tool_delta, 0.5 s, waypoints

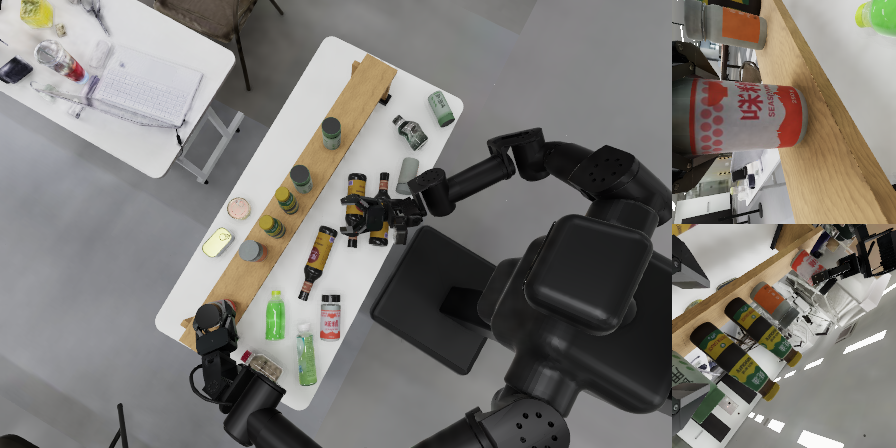R 14 934 156, -99 -10 -7, 1 -65 76, 87. L -322 904 -98, -33 50 80, -93 0 -37, 62. Camera 1124, 0 99 14, 100 0 0

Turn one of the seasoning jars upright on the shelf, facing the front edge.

R500500500502500500499 L499499499500500500528
